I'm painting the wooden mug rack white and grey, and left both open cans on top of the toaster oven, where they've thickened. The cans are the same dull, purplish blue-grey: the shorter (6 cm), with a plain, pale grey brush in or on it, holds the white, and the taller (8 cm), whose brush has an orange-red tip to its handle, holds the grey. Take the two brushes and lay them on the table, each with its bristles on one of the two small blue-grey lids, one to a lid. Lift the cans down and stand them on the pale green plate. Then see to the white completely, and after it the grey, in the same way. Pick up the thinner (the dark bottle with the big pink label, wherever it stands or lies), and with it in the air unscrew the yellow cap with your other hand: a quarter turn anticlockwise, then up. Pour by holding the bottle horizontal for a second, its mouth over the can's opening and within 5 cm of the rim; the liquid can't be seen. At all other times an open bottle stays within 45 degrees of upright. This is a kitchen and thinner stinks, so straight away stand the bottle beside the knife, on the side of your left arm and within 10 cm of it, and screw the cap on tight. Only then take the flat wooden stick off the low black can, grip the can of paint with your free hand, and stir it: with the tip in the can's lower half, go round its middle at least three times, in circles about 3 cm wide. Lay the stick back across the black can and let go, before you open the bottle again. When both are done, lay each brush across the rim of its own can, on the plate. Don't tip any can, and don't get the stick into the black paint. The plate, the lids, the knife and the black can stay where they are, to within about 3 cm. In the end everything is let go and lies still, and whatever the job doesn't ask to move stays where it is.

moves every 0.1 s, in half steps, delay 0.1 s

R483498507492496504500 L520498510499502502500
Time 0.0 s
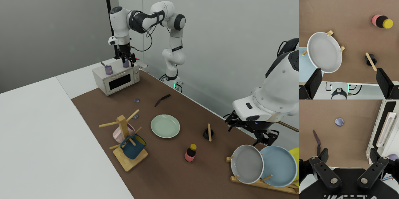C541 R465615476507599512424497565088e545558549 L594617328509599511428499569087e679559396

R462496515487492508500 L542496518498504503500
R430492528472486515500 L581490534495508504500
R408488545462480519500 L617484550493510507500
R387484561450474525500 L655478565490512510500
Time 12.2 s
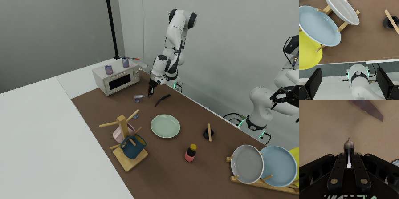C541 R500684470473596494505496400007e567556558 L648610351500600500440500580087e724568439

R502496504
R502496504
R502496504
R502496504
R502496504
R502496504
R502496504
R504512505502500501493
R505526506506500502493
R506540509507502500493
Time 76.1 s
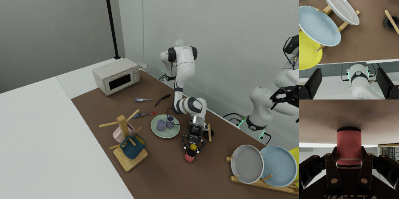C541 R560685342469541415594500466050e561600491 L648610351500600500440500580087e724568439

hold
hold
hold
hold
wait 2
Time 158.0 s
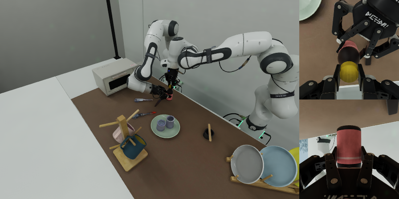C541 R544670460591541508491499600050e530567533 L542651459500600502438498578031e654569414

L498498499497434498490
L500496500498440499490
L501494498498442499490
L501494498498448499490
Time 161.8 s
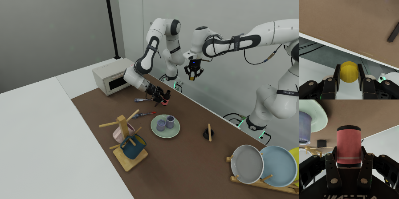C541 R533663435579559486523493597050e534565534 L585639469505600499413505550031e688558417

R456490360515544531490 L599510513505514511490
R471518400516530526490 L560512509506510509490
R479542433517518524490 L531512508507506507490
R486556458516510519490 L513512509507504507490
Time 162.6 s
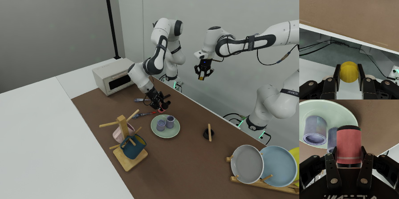C541 R527667418558580481546488588050e537566529 L600640471503600500417503555031e704558416

R489556470521504525490 L506502505
R487550471523504529490 L507498500
R487544473523502529490 L507496497
R484532474525502530490 L502496497
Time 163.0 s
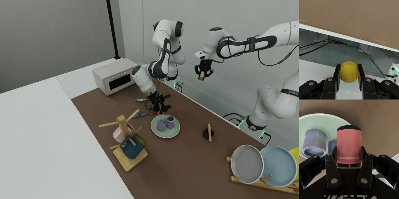C541 R526673419547588491547484587050e538567526 L601641472501600501417500556031e706558416

R483522476525504530490
R484512474526504529490 L496502499
R488506476526502529490 L494502501
R489502477526502529490 L494502501
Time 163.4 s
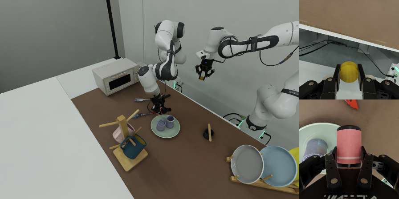C541 R525675420532595502551481584050e540568524 L602640471500600501417499556031e708558416

R489502477528502530490 L496502502
R489500477528502530490 L496502502
R489500477528502530490 L498502503
R489500475528502530490 L498502503
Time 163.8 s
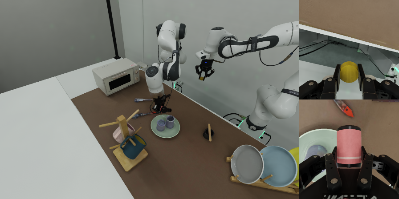C541 R524672421518597516554477581050e542570520 L601640471500600501417499556031e708558416

R489500475528502530490 L498502503
R491500471528502530490 L498502503
R492500470527502532490 L498502503
R493500468527502532490 L498500503
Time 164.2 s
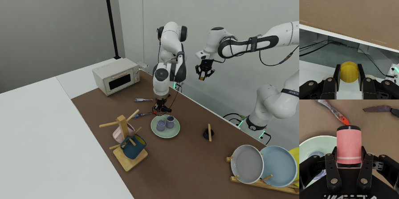C541 R523669422503595530557474578050e544573515 L601640471500600501417499556031e708558416

R495498469527502532490 L496500502
R495498469527502532490 L496498502
R496500468525502530490 L498496503
R497506466516502522490 L499496502
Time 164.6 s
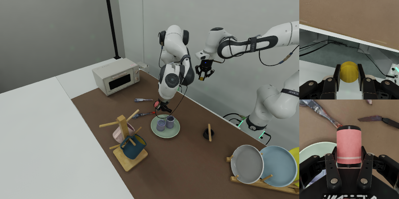C541 R522666422490590543562472574050e546578508 L601641471500600501417499556031e707558416

R497514466509502514490
R495518469504502508490
R493518475
R494516478
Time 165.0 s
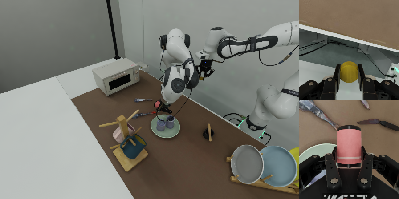C541 R522665421485587548563472572050e548583503 L601640471500600502417499556031e707558416

R498516479
R500516480
R502512484
R503506490
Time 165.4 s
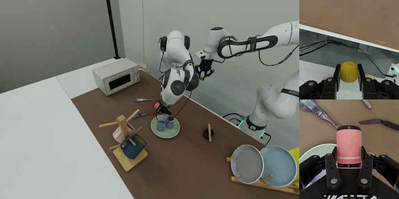C541 R522667419484586548564472571050e548585502 L601640471500600502417499556031e707558416

R501498496
R498494499
R498492503
R499496504
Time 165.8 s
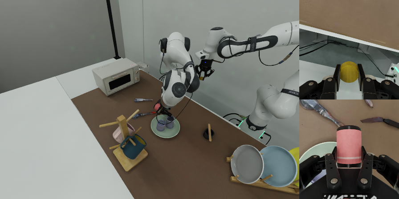C541 R522668418483586548564473571050e548587500 L601640471500600502417499556031e707558416

R501498506
R501498506
R501498506
R501498506
R501498506
R501498506
R501498506
R501498506
R501500506
R501500506
R502508504491498491490
R502514501483498483490
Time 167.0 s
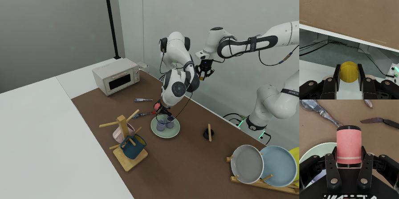C541 R522667418483586548565473571050e548586501 L601640471500600501417499556031e707558416

R503520500477498474490
R504522501472500467490
R506522502471500465490
R510522500469500465490
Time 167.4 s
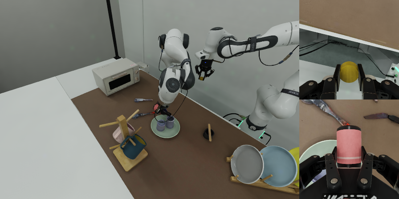C541 R521670418491591540562474574050e546581505 L601640471500600501417499556031e707558416

R514520498470498466490
R518520496470498466490
R520518492470498466490
R520516490467500467490
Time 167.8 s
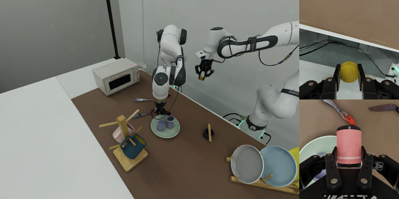C541 R521673418506596528558474577050e543576512 L601640471500600501417499556031e707558416

R518514488467500467490
R517510487467500467490
R515508486467500467490
R514506483466500468490
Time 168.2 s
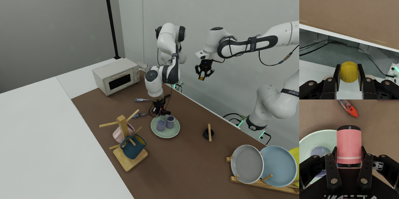C541 R523676418521597515554476581050e540572517 L601640471500600501417499556031e707558416

R514502481468500469490
R514500481468500469490
R515490479468500469490
R515482476466500468490
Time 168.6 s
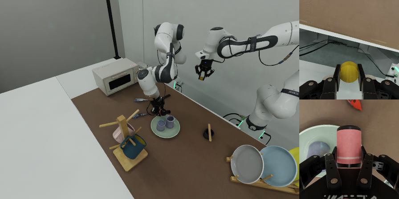C541 R524678418535594502551479584050e538571521 L601640471500600501417499556031e707558416

R512468477466502468490
R509458477465502470490
R505448479468502472490
R504444481469502475490
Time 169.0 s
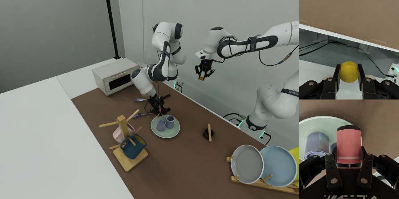C541 R526675417549586490548483586050e536569524 L601640471500600501417499556031e707558416

R504440484472502477490
R505438486476502478490
R507432490476500478490
R506428492476498475490
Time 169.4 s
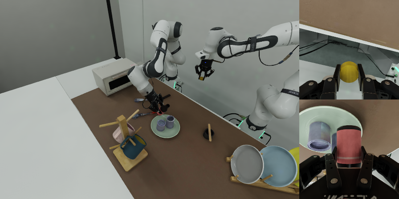C541 R526669416557580481547487587050e536568527 L601640471500600501417499556031e707558416

R515442523474488471490 L481504496500496500490
R524456552473480466490 L461506492500494500490
R537486589476468465490 L423512484498490499490
R546510610477460464490 L391520480498486499490
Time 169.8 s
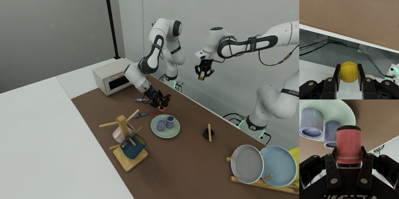C541 R528663422569569479538489592050e535566530 L600640471500600502417499555031e705558416

R554524620479456465490 L350530476498482499490
R558528621479456465490 L323538476498480499490
R558530621479456465490 L307544477498480499490
R555532621480454466490 L300544476498478499490
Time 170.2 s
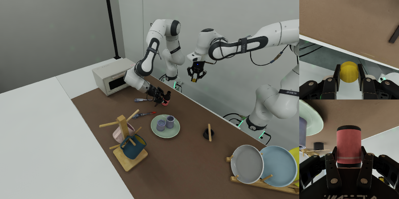C541 R536667443583555493514492599050e533566533 L583642465500600501412500547031e692558417

R542550599483460473490 L300542479497478500490
R529566575486468478490 L303540479497478500490
R514570535489480485490 L331546484497482500490
R503568510491488489490 L359552487498484499490
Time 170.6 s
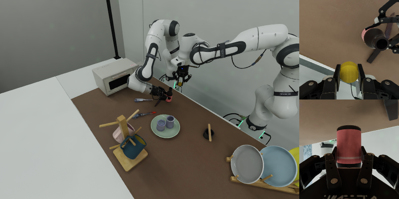C541 R544675460589545507494497600050e531567532 L557647461500600500407500537031e667562415

R494556488493494493490 L407558492498490499490
R488548479494498495490 L445558497497494500490
R488530476494500498490 L473540500
R486518475493500500490 L483520503495500504490
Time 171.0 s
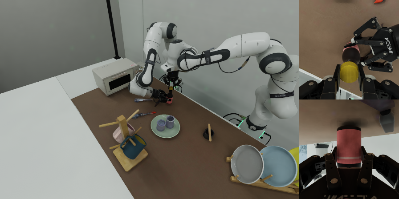C541 R546682464591541509491497600050e527570529 L544656459503600502405502532031e653569414

R484510474493498500490 L486506502495500506490
R484506474493498500490 L486502502495500506490
R484506474493498500490 L486504502495500506490
R484506474493498500490 L487504501495502506490
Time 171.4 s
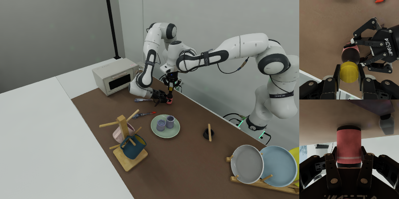C541 R546683463591541509491498600050e526571529 L543656459503600501405502532031e652570414

R486506475493500500490 L489506502
R490508480 L493506503
R494506488 L496508499
R499504494 L498508499
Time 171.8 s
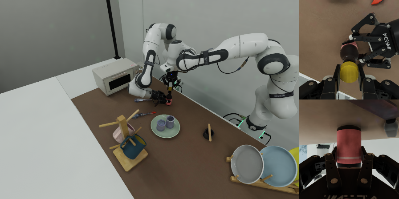C541 R544684461590542508491501600050e525572528 L542656460500600500405500532031e652570415

L500506497
L501504498
hold
hold
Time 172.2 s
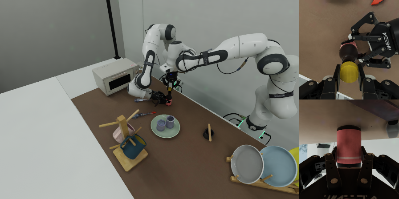C541 R544684460591541508491501600050e524572528 L542657459500600500405500532031e651570415

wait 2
L503510500
L504522501
L506526499
L504524498
L501518498
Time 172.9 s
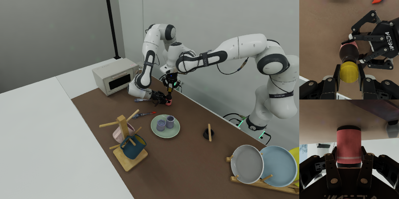C541 R544684460591541508491501600050e524572528 L542660460500600500405500533031e651570415

L498512499
L498510499
L498510499
L497512500
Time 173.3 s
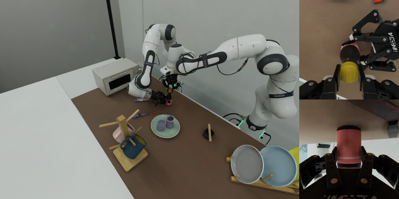C541 R544684460591541508491501600050e524572528 L542662459500600500406500533031e651570415

L500514500500502500490
L500518500498510499490
L500522500498518499490
L502522501500526497490
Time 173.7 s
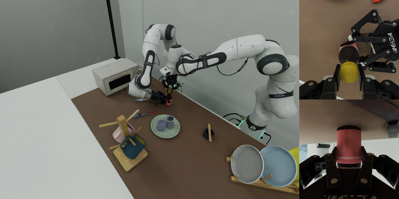C541 R544684460591541508491501600050e524572528 L542663460499600499406499534031e651570415

L502522501500530497490
L502516501501522498490
L502512501501514498490
L502512501501508498490
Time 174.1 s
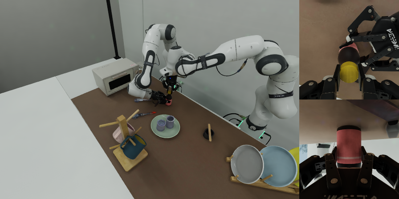C541 R544684460591541508491501600050e524572528 L542665460499600499410500544031e650571415

L502510501501506498490
L502510501501506498490
L502510501501506498490
L502510501
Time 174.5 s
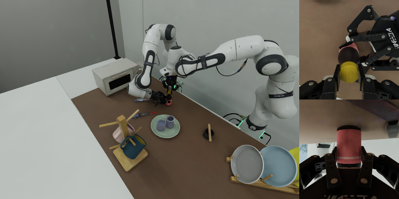C541 R544684460591541508491501600050e524572528 L542665460499600499411500545031e650571415

L502510501
L502510501
L502510501
L502510501
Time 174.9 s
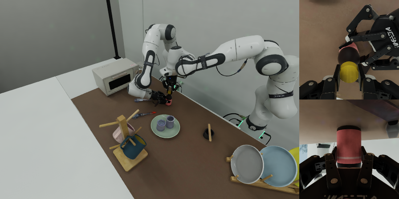C541 R544684460591541508491501600050e524572528 L542665460499600499412500547031e650571415

L502510501
L502510501
L502510501
L502510501501512498490
L502510501501526498490
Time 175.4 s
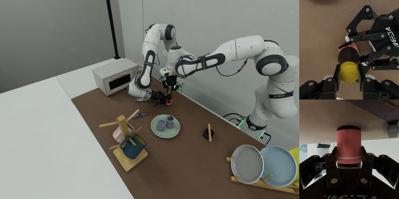C541 R544684460591541508491501600050e524572528 L542665460499600499412500547031e650571414

L502510501500536497490
L502508501500540497490
L502508501498544499490
L502508501500548497490
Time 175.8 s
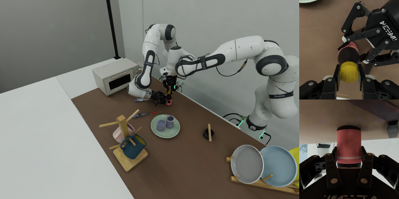C541 R544684460591541508491501600050e524572528 L542665460499600499422500562031e650571414

L502506501500560497490
L502506501500572497490
L502506501500582497490
L502506501500586497490
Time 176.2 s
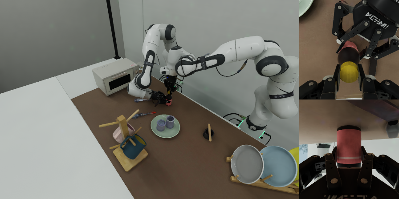C541 R544684460591541508491501600050e524572528 L542665460499600499446500584031e650571413

L502504501500590497490
L502504501500590497490
L500500500500500500490
L500500500500500500490
